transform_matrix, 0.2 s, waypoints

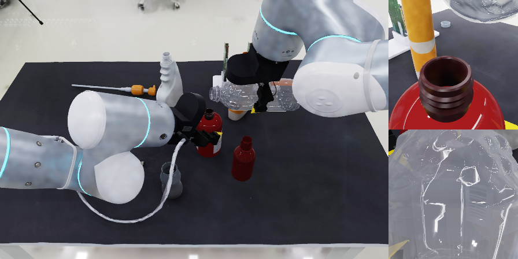R 681 -145 168, 24 8 -97, 96 12 25, 73. L 653 -32 87, 47 -63 -62, -80 -60 0, 65. Camera 116 19 689, 67 -2 -75, -5 -100 -2
right matrix: -0.139 0.962 0.237 0.681 0.989 0.122 0.082 -0.145 0.050 0.246 -0.968 0.168; gripper: 0.073
left matrix: 0.367 -0.802 0.471 0.653 -0.499 -0.597 -0.628 -0.032 0.785 -0.004 -0.619 0.087; gripper: 0.065

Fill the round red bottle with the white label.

right matrix: -0.151 0.944 0.295 0.680 0.965 0.205 -0.163 -0.143 -0.214 0.260 -0.942 0.180; gripper: 0.032
left matrix: 0.368 -0.798 0.477 0.654 -0.497 -0.602 -0.625 -0.032 0.786 -0.007 -0.619 0.087; gripper: 0.024
